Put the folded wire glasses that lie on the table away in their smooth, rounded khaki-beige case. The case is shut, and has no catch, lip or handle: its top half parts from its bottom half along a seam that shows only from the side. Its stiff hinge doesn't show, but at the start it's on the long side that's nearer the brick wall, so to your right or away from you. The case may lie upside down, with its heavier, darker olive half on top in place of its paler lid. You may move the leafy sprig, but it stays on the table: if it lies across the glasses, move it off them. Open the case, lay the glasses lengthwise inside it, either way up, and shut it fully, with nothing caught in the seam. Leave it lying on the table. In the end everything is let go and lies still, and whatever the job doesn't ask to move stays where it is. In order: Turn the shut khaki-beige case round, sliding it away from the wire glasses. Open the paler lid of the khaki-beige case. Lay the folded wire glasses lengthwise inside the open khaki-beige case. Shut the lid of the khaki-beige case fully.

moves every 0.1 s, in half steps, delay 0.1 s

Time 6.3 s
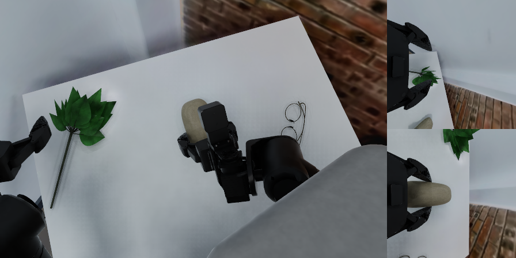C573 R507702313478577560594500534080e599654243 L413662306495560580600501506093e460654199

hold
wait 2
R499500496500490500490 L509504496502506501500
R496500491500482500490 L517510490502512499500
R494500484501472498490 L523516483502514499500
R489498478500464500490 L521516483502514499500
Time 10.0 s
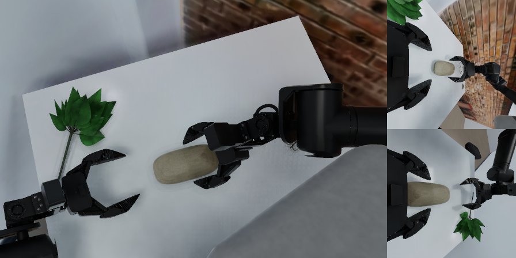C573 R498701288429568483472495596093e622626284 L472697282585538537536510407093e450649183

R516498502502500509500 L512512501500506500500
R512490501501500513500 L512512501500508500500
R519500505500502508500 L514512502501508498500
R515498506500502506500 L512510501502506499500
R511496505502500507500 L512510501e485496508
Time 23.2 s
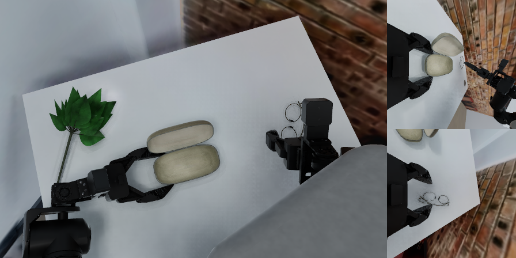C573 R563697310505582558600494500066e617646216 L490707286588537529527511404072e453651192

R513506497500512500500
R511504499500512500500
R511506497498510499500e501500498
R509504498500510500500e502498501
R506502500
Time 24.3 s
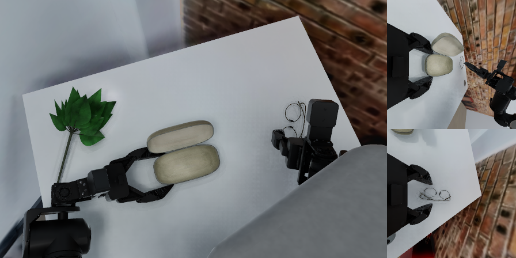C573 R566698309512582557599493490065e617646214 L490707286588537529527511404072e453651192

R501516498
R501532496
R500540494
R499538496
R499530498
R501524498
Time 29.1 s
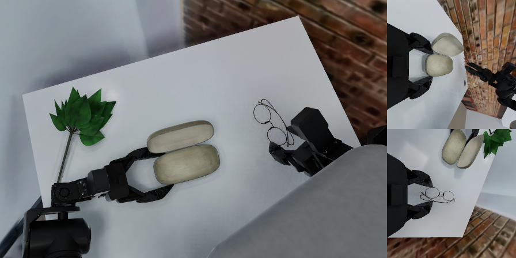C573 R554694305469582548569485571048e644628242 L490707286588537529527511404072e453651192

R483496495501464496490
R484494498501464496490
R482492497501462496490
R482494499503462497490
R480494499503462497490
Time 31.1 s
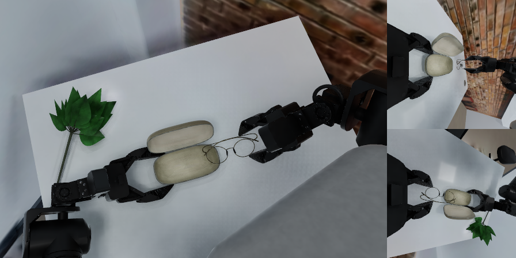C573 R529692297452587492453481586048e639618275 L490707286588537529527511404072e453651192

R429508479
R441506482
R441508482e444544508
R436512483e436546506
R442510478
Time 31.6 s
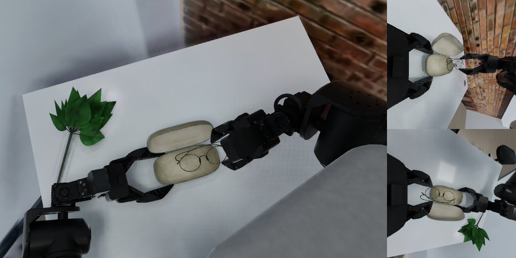C573 R513694292452587492452481586048e625629278 L490707286588537529527511404072e453651192

R460524487
R472538497
R484542498
R491538495
R498522499500498500514
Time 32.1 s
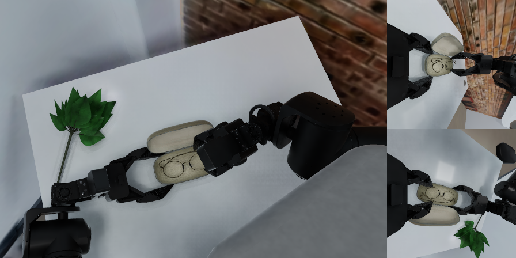C573 R506702291452587492452481586048e617634279 L490707286588537529527511404072e453651192

R499508498500498500506
hold
hold
hold
hold
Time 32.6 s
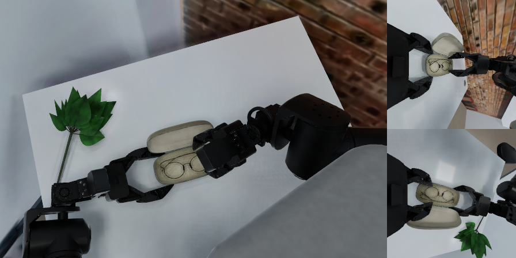C573 R506703291452587492452482585053e618634278 L490707286588537529527511404072e453651192

R506486500
R512472501
R525454507
R535442509
R523460508
R507486506
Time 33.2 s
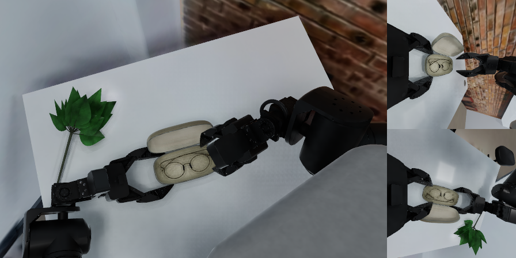C573 R511693291452587492451481585053e622631279 L490707286588537529527511404072e453651192

hold
hold
hold
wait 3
R486484507494506500505
R470466513487512503505
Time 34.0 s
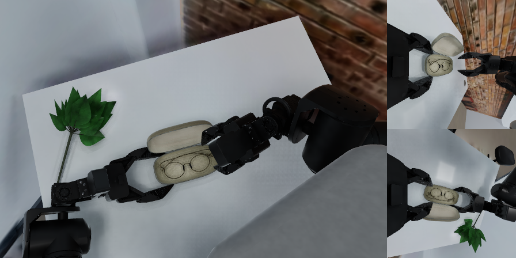C573 R511692291453587490453484587054e620631280 L490707286588537529527511404072e453651192

R446444523481520507505
R437434527476524506500
R437444535480522507500
R441458542483520508500
R463504544489512503500
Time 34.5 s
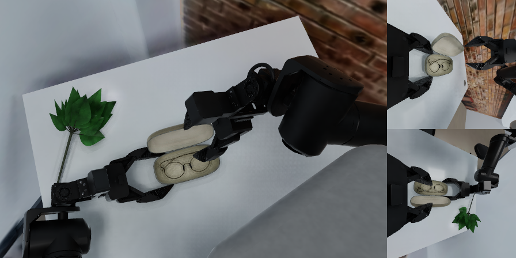C573 R498680298446583484470499595059e608635283 L490707286588537529527511404072e453651192

R474534549
R496550515
R503546480
R512520447
R517492436
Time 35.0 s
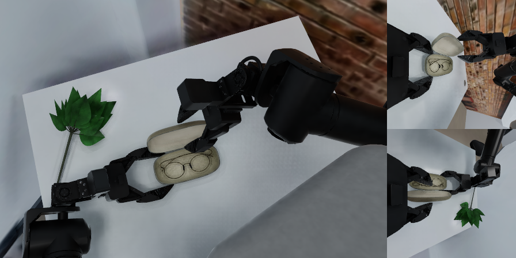C573 R496687301445582485472499596059e606637281 L490707286588538529527511404072e453651192

R520490425
R521500421
R523520421
R522534425
R521548437
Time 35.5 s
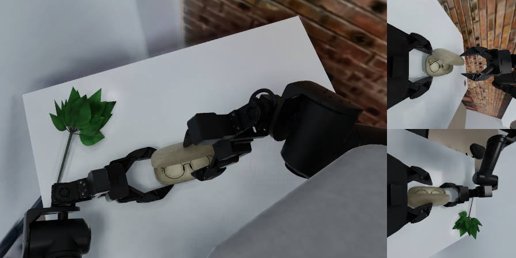C573 R500688284445582484472500596060e611640274 L490707286588538529527511404072e453651192

R516552446e523520446
R509534467e514514462
R504524476
R498520491
R500516494
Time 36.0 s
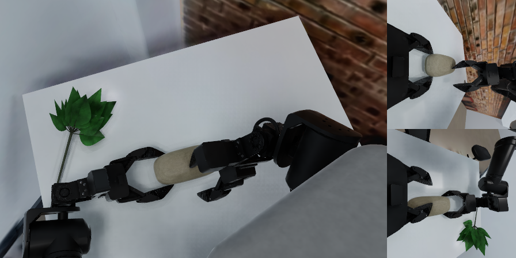C573 R503696276445582484472500596060e615643267 L490707286588538529527511404072e453651192

R501508496
R516490500
R529474506
R536460512
R534456511
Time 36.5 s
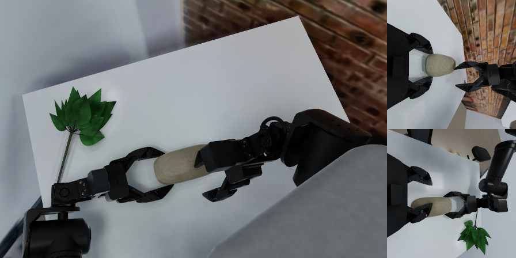C573 R507691277445582483471501596060e618641267 L490707286588537529527511404072e453651192

R519474507
R505492503
hold
hold
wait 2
L500500500500500500521
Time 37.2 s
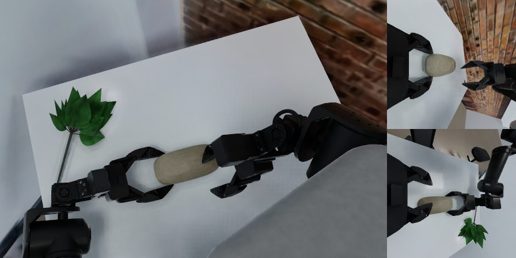C573 R510688278445582484472500596060e620640268 L490707286588537529527511404072e453651192

L500500500500500500521
L500502500500500500518
L500502500500500500508
hold
hold
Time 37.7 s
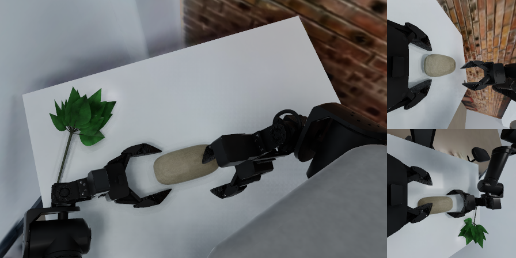C573 R510688278445582484472500596060e621639268 L490707286588537529527511404092e453651191

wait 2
R505488505 L489484495
R509476513 L478468490
R514458526 L460444481
R516448531 L452426477
R514450533 L456428478
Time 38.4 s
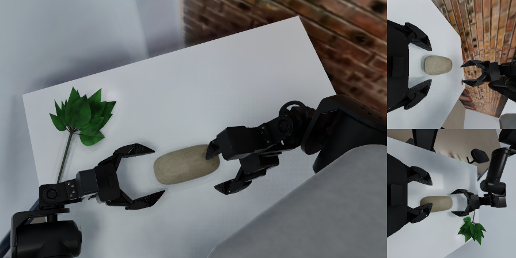C573 R513681281445582483471501596060e622637270 L484696283588537529527510404092e450649187

R513458528 L465436482
R508478517 L482466489
R502492509 L493490496
L499500496
L499500496
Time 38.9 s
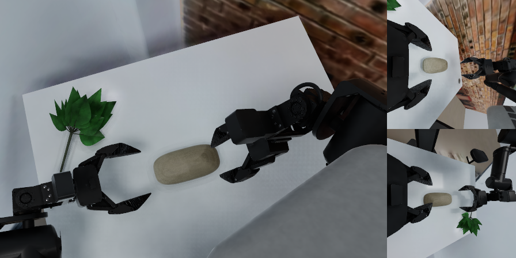C573 R514676285445582483471500596060e622635273 L480688281588537530527511404092e447647182

hold
hold
hold
hold
hold
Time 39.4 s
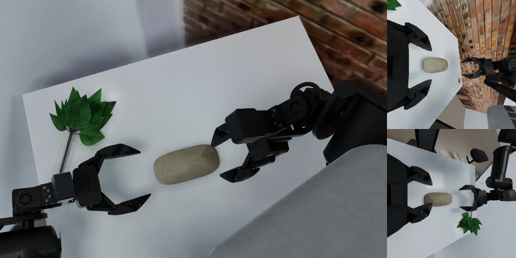C573 R514676285445582484472500596060e622635273 L480688281588537529527511404092e447647182

hold
hold
hold
hold
hold
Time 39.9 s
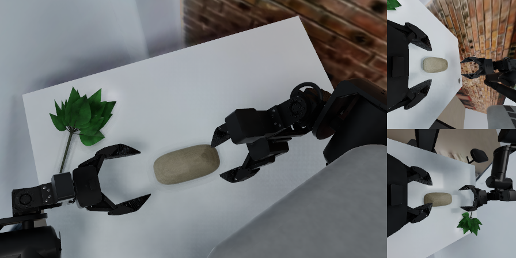C573 R514676285445582484472500596060e622635273 L480688281588537529527511404092e447647181

hold
hold
hold
hold
hold
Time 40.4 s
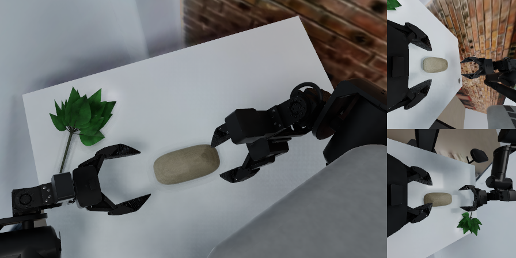C573 R514676285445582484472500596060e622635273 L480688281588537529527511404092e447647181

done
